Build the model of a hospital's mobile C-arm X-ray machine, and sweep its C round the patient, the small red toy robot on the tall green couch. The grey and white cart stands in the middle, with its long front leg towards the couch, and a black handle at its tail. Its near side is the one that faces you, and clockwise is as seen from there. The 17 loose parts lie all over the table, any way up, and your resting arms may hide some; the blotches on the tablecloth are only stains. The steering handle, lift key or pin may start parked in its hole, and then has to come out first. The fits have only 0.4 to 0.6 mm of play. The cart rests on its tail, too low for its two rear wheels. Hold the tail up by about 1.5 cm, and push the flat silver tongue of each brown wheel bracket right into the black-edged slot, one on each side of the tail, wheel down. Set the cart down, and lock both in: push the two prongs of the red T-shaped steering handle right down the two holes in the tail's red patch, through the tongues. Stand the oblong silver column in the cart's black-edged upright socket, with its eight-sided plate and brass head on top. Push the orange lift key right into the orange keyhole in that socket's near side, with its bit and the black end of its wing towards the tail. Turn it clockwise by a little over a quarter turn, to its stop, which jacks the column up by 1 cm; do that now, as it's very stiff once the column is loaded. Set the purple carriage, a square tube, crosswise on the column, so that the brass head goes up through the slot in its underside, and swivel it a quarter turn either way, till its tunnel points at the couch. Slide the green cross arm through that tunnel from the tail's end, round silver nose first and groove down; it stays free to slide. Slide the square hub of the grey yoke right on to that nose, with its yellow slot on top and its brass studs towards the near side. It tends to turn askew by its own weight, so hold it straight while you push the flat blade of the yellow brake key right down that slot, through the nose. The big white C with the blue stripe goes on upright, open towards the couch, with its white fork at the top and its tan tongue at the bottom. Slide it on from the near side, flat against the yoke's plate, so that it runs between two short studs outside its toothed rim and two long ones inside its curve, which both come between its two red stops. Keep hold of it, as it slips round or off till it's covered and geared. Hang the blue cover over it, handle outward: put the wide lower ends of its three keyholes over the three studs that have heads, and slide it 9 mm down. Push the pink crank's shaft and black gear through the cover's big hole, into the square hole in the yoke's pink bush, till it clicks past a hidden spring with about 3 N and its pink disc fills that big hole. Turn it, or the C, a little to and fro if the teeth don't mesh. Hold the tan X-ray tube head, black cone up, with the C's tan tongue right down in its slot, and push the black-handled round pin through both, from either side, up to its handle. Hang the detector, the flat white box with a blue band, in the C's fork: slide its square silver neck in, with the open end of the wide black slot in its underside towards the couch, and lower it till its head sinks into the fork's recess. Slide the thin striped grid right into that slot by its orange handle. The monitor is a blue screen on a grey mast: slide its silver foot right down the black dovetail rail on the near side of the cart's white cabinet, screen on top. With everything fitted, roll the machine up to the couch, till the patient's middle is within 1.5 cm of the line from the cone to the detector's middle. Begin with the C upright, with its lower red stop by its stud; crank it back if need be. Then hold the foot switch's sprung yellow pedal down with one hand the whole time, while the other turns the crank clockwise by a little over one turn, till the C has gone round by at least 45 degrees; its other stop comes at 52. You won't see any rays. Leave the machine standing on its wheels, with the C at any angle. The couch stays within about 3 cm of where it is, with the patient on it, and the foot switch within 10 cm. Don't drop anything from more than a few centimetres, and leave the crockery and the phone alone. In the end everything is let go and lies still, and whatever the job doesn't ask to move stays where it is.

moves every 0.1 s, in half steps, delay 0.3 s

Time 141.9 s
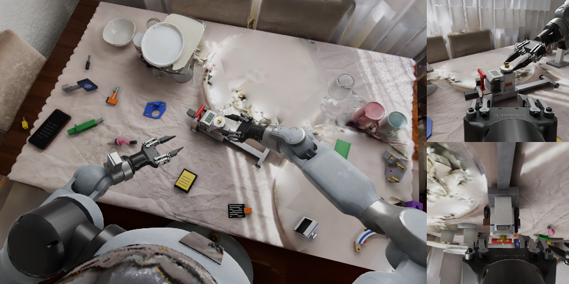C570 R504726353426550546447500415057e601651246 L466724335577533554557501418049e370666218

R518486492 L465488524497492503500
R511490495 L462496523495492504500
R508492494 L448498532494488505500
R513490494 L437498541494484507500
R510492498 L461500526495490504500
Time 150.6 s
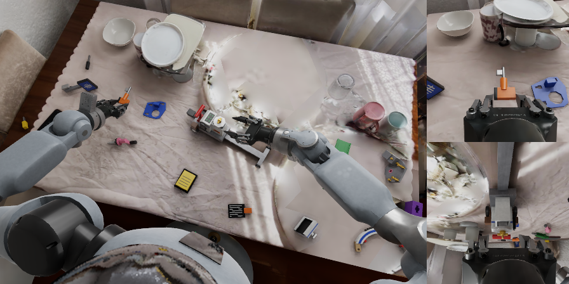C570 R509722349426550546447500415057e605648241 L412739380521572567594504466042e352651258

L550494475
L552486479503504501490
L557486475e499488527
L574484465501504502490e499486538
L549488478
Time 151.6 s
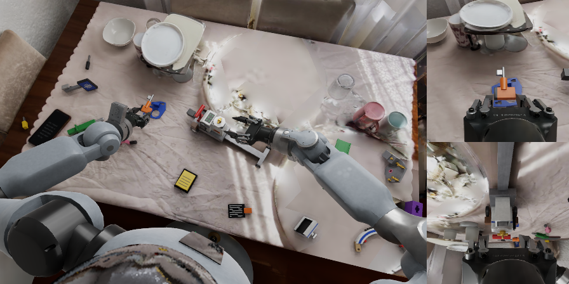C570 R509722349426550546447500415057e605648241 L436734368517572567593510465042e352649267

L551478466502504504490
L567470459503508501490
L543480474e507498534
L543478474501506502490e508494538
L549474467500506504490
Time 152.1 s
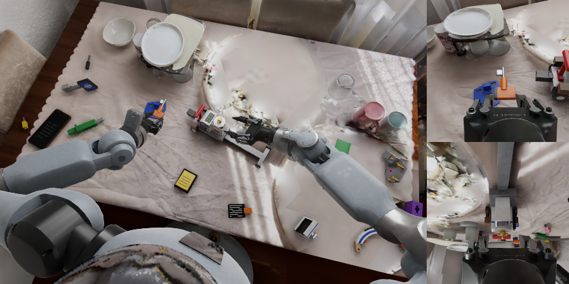C570 R509722349426550546447500415057e605648241 L449729360518572567591513461042e354651274

L563470454501508502490
L543480470500506500490e512506527
L541484469498508501490e512498536
L545478464500510504490
L560478449497514503490
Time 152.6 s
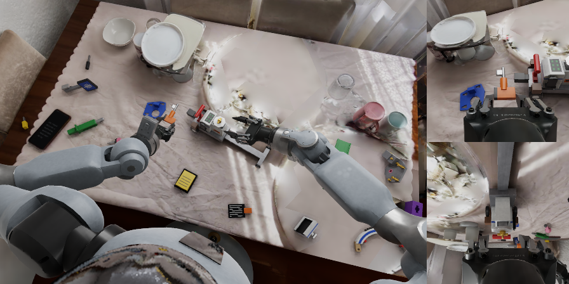C570 R509722349426550546447500415057e605648241 L460724352520572566589515457042e358655280

L541486469498508501490e517512529
L538498468496506500490e520510535
L545508458495510502490
L554510450492512501490
L549524458494508496490
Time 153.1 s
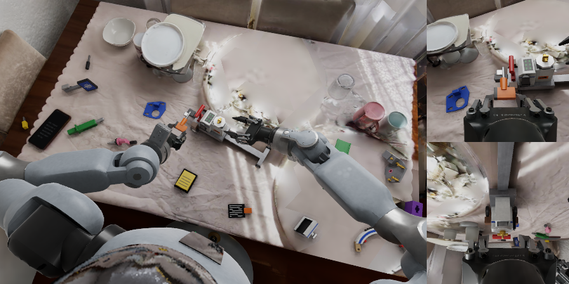C570 R509722349426550546447500415057e605648241 L468720345522574564585517451042e362660285

L547538464496504491490e522516519
L540550462494504492490e517506523
L533550476498502490490
L528548485499498487490
L518546486498498490490
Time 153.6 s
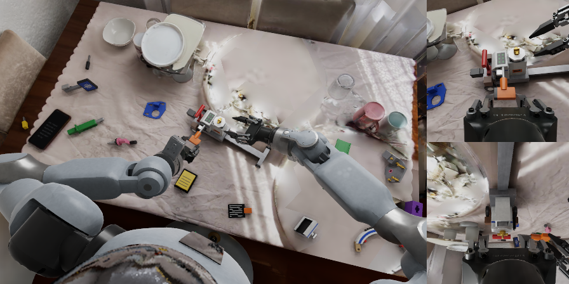C570 R509722349426550546447500415057e605648241 L481727334529576558582512444042e369668288

L513536490499498492490e503502503
L509526491e503500507
L508520499500500496490
L512516501501500493490
L507518501
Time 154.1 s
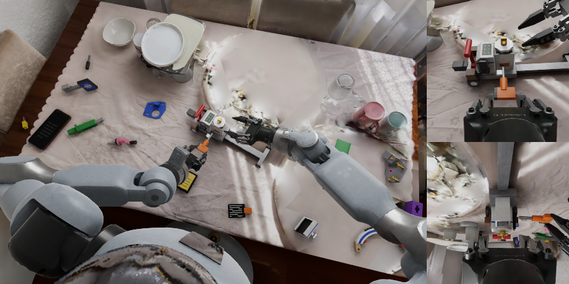C570 R509722349426550546447500415057e605648241 L487737331535574558583504445042e370670287

L506518499500498496490
L508514499
L505514498
L506508499499500498490
L506504504
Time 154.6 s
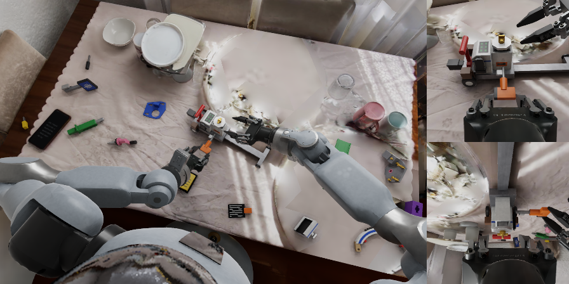C570 R509722349426550546447500415057e605648241 L489740331537571559584501446042e371671287

L504500505
hold
hold
hold
L503500503
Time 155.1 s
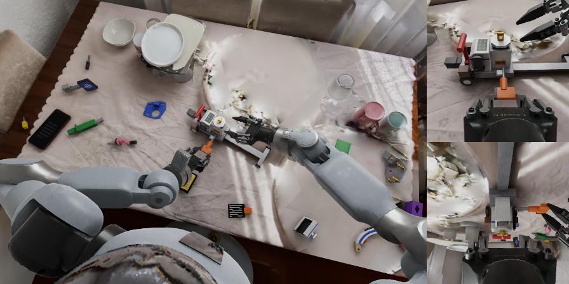C570 R509722349426550546447500415057e605648241 L490741331538571559584501446042e371672287

L504498505
L503498507
L505498511
L507500510
L507500510
L506500508
L504500509
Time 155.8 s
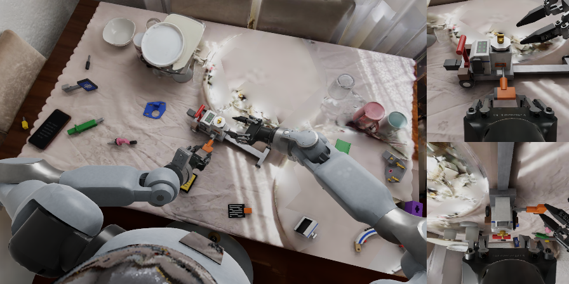C570 R509722349426550546447500415057e605648241 L491740333538571559584500446042e372672287

L506502508
L505502506
L506502508
L508502512
L508500514501500497490
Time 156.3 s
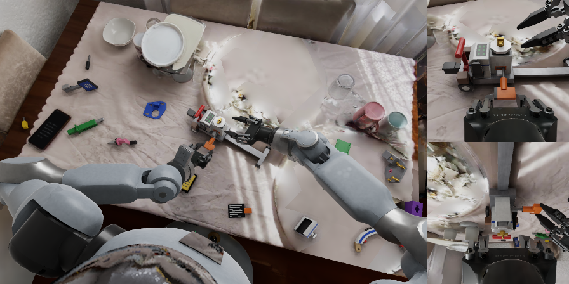C570 R509722349426550546447500415057e605648241 L492741335538571559584500446042e373674288

L508500512
L508502512
L508500514
L505500511
L504500509
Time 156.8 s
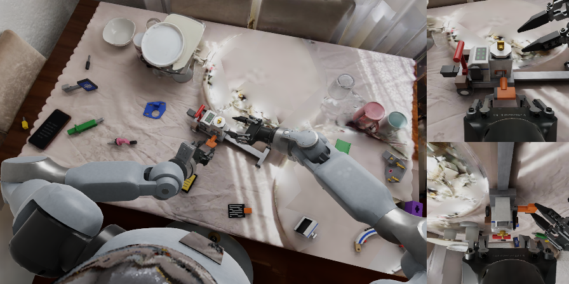C570 R509722349426550546447500415057e605648241 L494741338539571559584500446042e375674289

L508500512
L507500510
L507500510
L507500510
L504500509
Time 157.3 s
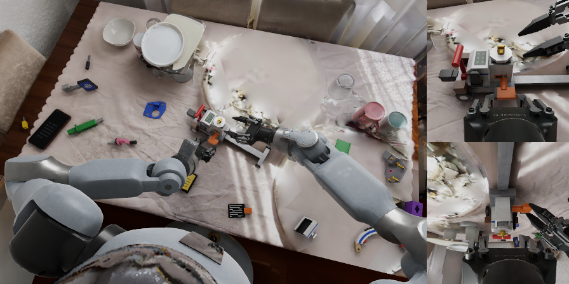C570 R509722349426550546447500415057e605648241 L496741340539571559584500446042e376675289

L502500505
L500500500
hold
hold
hold
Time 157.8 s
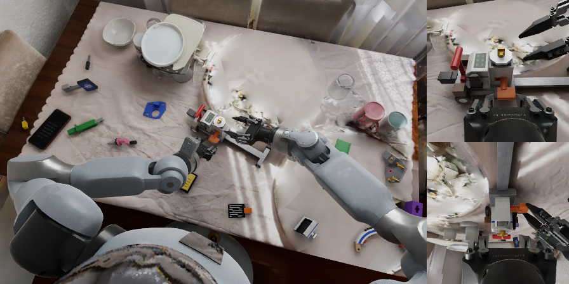C570 R509722349426550546447500415057e605648241 L496741342539571559584500446042e377676290

L500500500500500500516
L500500500500500500516
L500500500500500500513
L500500500500500500505
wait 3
L499498498
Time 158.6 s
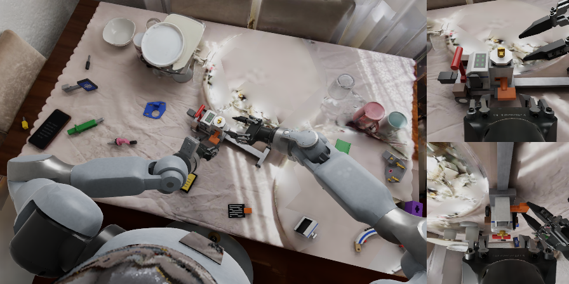C570 R509722349426550546447500415057e605648241 L496741342539571559584500446056e377676290

L498494495
R499492498501500497500 L492484486
R496484495502502495500 L486474478
R489472490507502486472 L478464475502502499500
R484468483509500481472 L473458475505506498500
R473474475513498475460 L464458488514512496500
R474490470514500467467 L459464496519516494500
R467518465512498468478 L450478511525518493500
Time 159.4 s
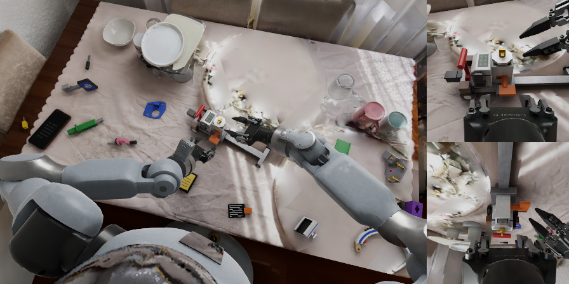C570 R508718347432554549446507416034e606646241 L491734338540569560583501444056e371668290

R465538465513498470495 L449488518528522494500
R469560470510500474500 L444502521527522497500
R469568474506498480500 L444508523524520496500
R479552483501498488500 L460512513516512497500
R486538493501500493500 L461514515517512499500
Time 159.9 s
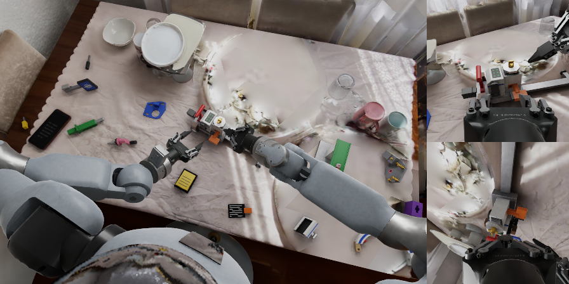C570 R504722343449564557450531419000e606643242 L482727341554552566574508433056e360647293

R492532501 L463508514518514496500
R488534499500500496500 L454516520517512499500
R493522499 L474512510509506500500
R496510500e495514498 L477512508507504501500
R498508501 L484506507510508498500
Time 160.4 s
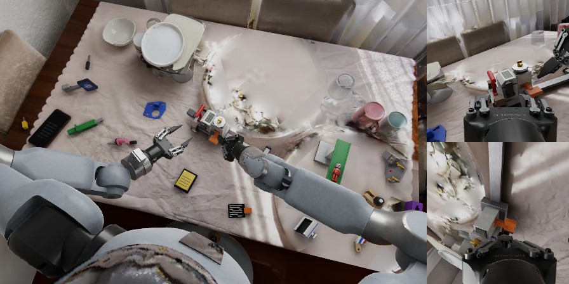C570 R500733341454567559453538420000e602648246 L473727345566537566564518426056e357635295

R497506503 L478512510509506500500
R499504503 L480512509507504501500
R496502502 L483508506506504499500
R496502502 L486508504
R496502502 L488510503504504498500
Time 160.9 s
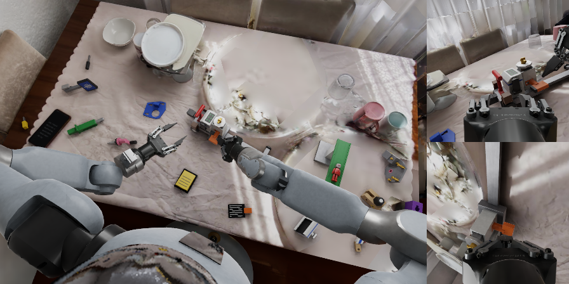C570 R500735341455568559453538420000e601651247 L468728348570530564560524424056e357634295

L490508502505506498500
L486510504
L492506501
L497504499
L497504499
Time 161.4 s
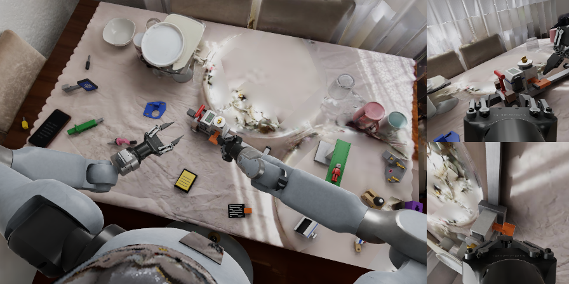C570 R499736341455568559453538420000e601651247 L466729349573526563558526423056e357635295

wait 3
R499504498
R499508498
R499512498
R501514497
R500516496
R500518496
R503516497
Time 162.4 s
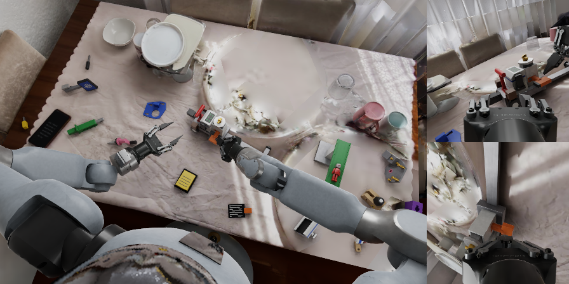C570 R499737341455567559453538420000e600652247 L466730349573526563557526422056e357635295

R505516496
R504516498
R504518498
R502520499
R501522497
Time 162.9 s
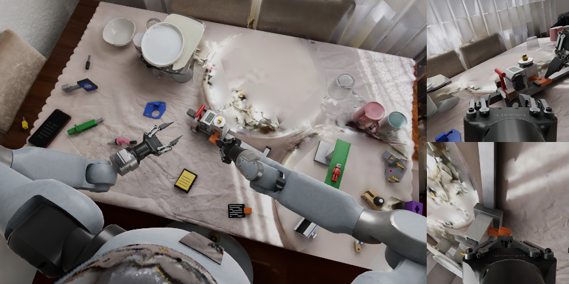C570 R499740341455567559453538420000e599653247 L466730349573526563557526422056e357635295

R497520499
R496518500
R492516501
R490512502
R490508502
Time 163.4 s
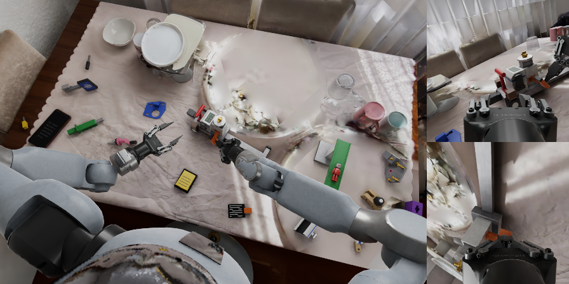C570 R498743341455567559453538420000e598655248 L466730349573526563557526422056e357635295

R493506503
R496504502
R496502500
hold
hold
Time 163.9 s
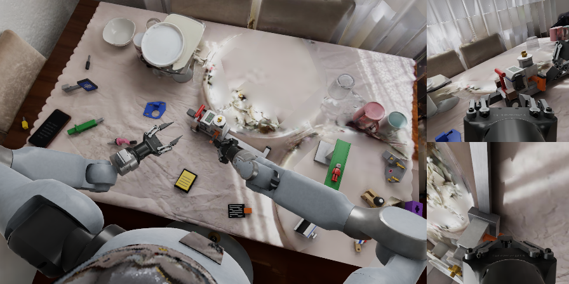C570 R497745342455568559453538420000e597656249 L466730349573526563557526422056e357635295

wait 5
R500496496
R504494494
R513486485
R522480481
R539468474500502500500
R549458467
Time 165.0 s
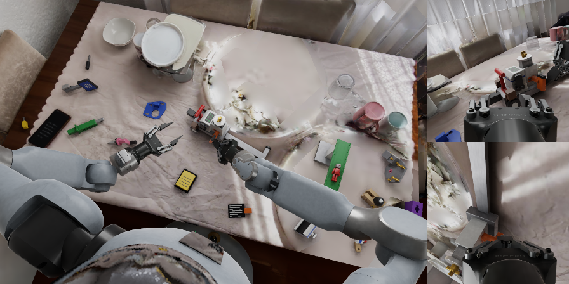C570 R496744341455567558454538420000e597656248 L466730349573526563557526422056e357635295

R563444463501506502500
R569434463502510504500
R579428467502516504500
R584422473502518505500
R588426472503520507500
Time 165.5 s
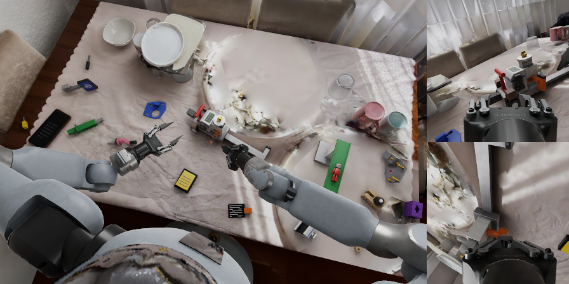C570 R507733332455566560450537422000e607648235 L466730349573526563557526422056e357635295

R594432469503520507500
R584448471502518505514
R575460477503516503507
R569468478503514503505e506484416
R549480487501510502500e501494443
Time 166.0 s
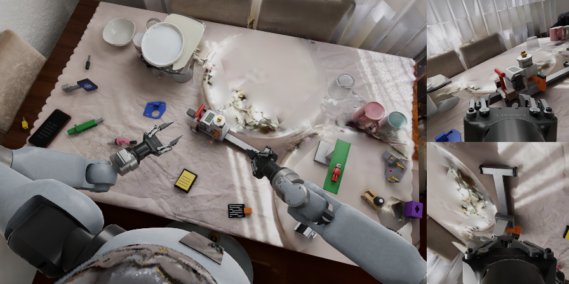C570 R526718324461563567437534430001e615639215 L466730349573526563557526422056e357635295

R550486484502512504511
R560484478502514504512
R577484472500516504509
R550488484502510504500
R553490485501512502509
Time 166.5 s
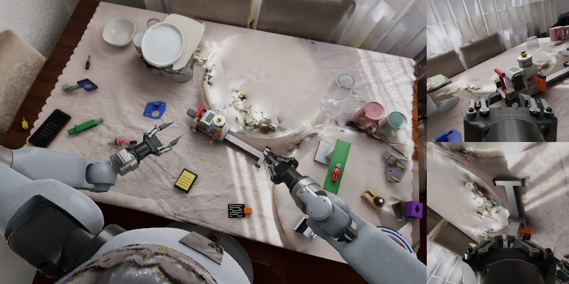C570 R541711319467560573428533439015e617634197 L466730349573526563557526422056e357635295

R563486479502514504508
R578486474502516504506
R552492483501510502500
R552494483501512502500
R565492478502514504500
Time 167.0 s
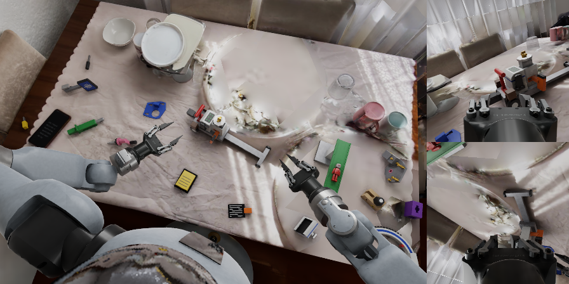C570 R553708314471558576421531446024e615630184 L466730349573526563557526422056e357635295

R579494471502516504500
R553498481499512503500
R555500480499512503500
R564498476502514504500
R583500470502518504500
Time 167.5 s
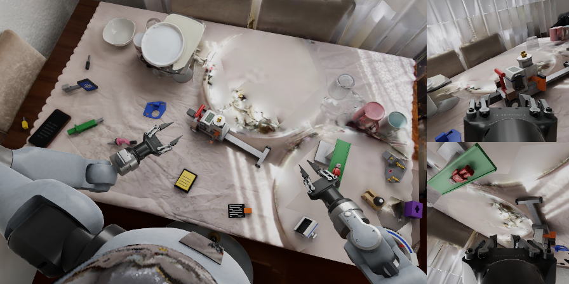C570 R568706308478556580415528456025e612625171 L466730349573526563557526422056e357635295

R554502478499512503500
R554504478499512503500
R563504474500514504500
R582508468500516504500
R553506476499510503500
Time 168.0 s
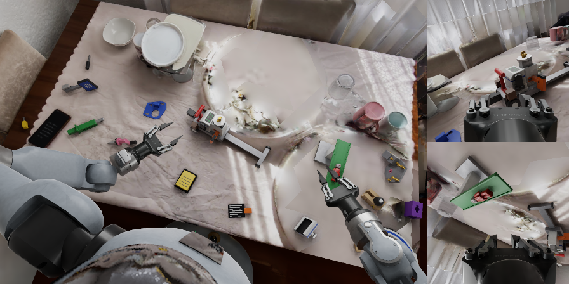C570 R580705304483554583410525465025e608621163 L466730349573526563557526422056e357635295

R555508476499512503508
R562508472500514504508
R581512466500518504505
R553508476499512503500
R553510476499512503513e495484494
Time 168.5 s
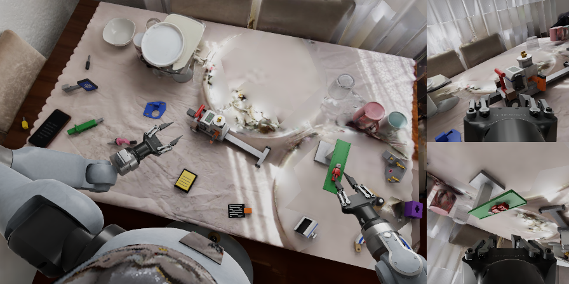C570 R595706298490553584405521476031e605619158 L466730349573526563557526422056e357635295

R562512472502514504513e496482495
R580516464500516504510
R557512475499510503500
R556508477500510500505
R563512474502514504505
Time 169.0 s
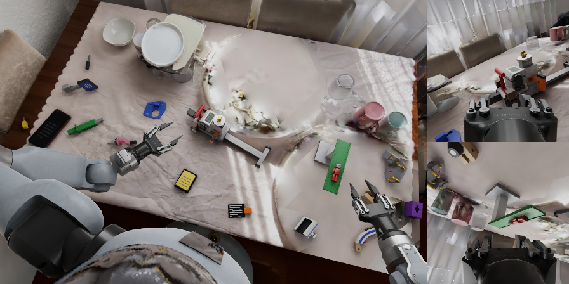C570 R609708292497551586402517487045e603616155 L466730349573526563557526422056e357635295

R577518466500518504500
R552516475497512503500
R552516475499510503500
R562520472500512504500
R576526464500516504500
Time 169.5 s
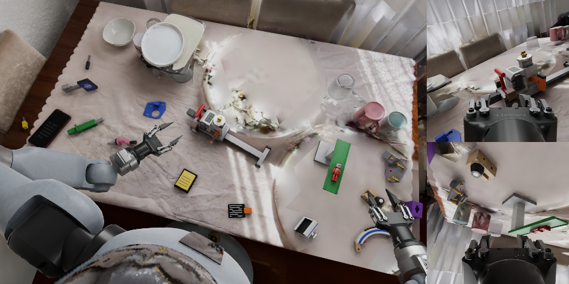C570 R622710288504550586401514497050e603615155 L466730349573526563557526422056e357635295

R549516476499510503500
R548522474499510503500
R558526474500512504500
R572534466499516503500
R547520477498510501500
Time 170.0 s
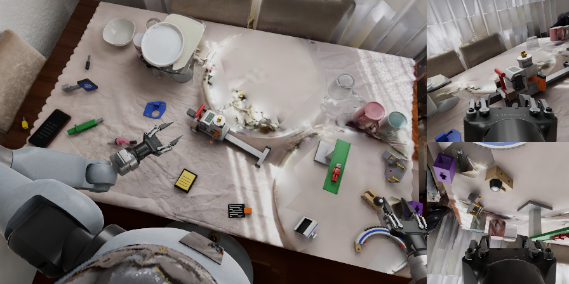C570 R634714283510549587401510506050e603615155 L466730349573526563557526422056e357635295

R542526477499508503500
R555534476500512504500
R566546466499514503500
R540528478499508503500
R539534478499508503500
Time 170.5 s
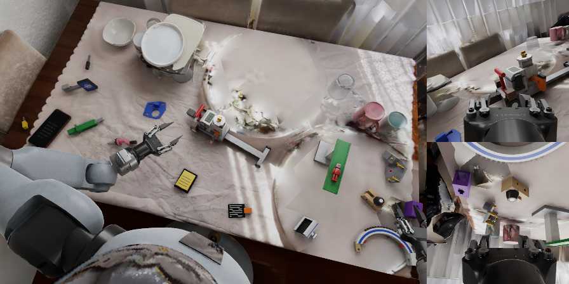C570 R647720278517549585402506516050e605618158 L466730349573526563557526422056e357635295

R549542478499510503500
R552552470497510503500
R540534476499508503500
R533528481498506501500
R530526484498506501500
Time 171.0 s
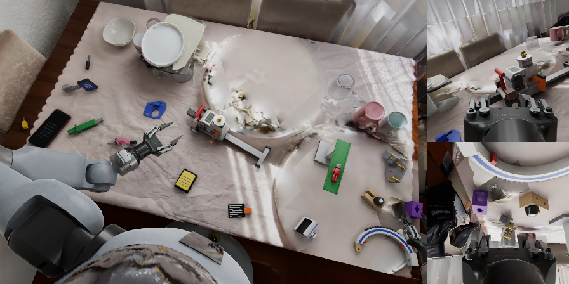C570 R658730273522549584403502524050e608622163 L466730349573526563557526422056e357635295

R528526483500506500500
R523522483500504500500
R519518485498504501500
R519512489e497512497
R512508492e496510495
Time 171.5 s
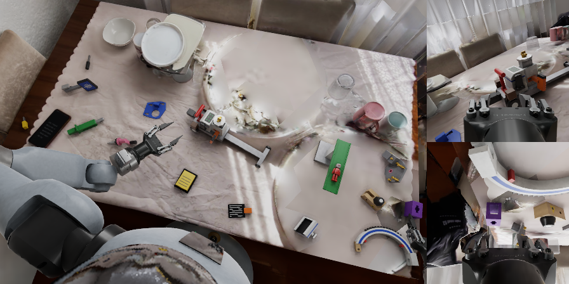C570 R664735271525549583404501528050e610625167 L466730349573526563557526422056e357635295

R511508491498502501500
R513508490
R516508491500504500500
R516508493
R510504493
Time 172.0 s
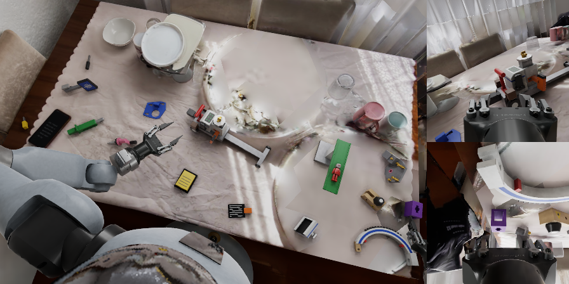C570 R666738269526550583405501530050e610628167 L466730349573526563557526422056e357635295

R508500494
R506498495
R506498493
R504498494
R505500496
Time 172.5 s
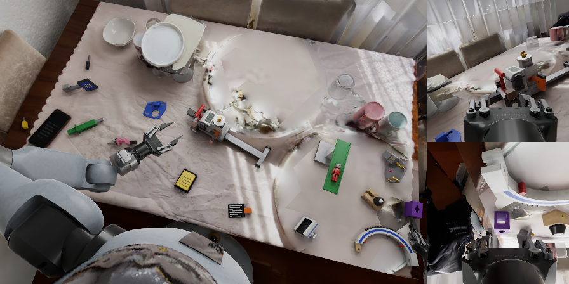C570 R668739269528549583405500531050e610629168 L466730349573526563557526422056e357635295

R506500495
R506498493
R504498494
R504498494
R506498493
R506498493
R506498495
R506498495
R506498493
R506498493
R506498493
R506498495
R506498493
R505500496
R505500496
R503500497
R503500497
R503500497
hold
R503502501
R505506506
R505506506
R505506506
R508506508499500503500
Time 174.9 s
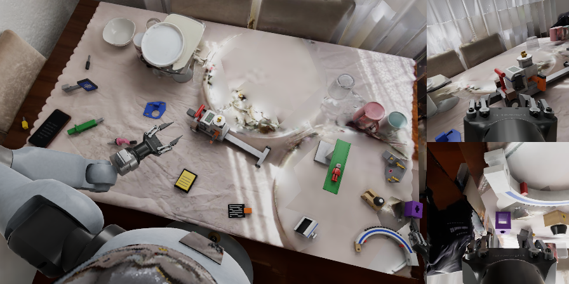C570 R668740269528549582405501532050e610630168 L466730349573526563557526422056e357635295

R505508511
R508504514
R509504516
R510502513
R510502513
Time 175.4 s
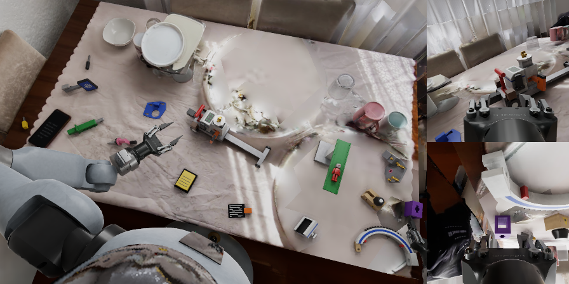C570 R669743271527551582405499531050e611632170 L466730349573526563557526422056e357635295

R508502514
R507502515
R509502516
R510500513
R508500514
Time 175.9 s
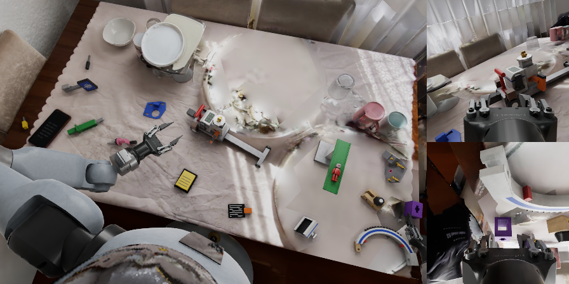C570 R669745273527551582405499531050e611634172 L466730349573526563557526422056e357635295

R508500514
R507502516
R508500514
R508500512e497512499
R509498509e497512497
